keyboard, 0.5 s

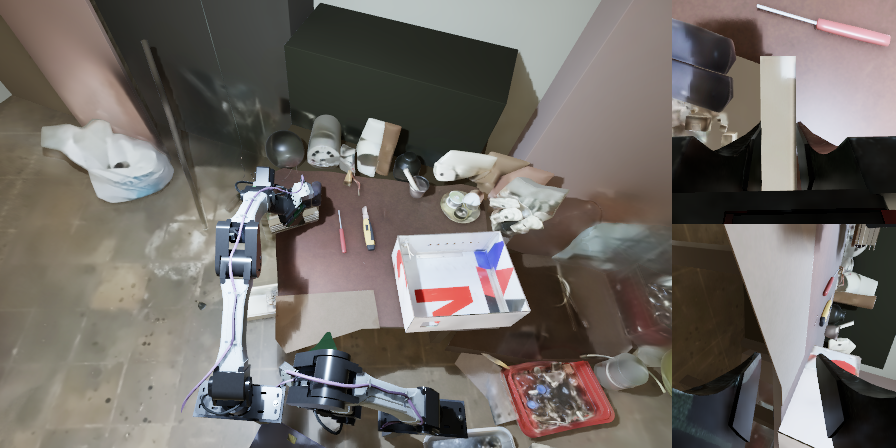R 1 1063 275, -23 37 90, -2 -93 38, 51. L -91 1019 676, 73 63 26, 35 -2 -94, 27. Camera 1093, 2 84 54, 100 -3 0

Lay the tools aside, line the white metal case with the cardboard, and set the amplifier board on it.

R> a7 f11 w26 L> x27
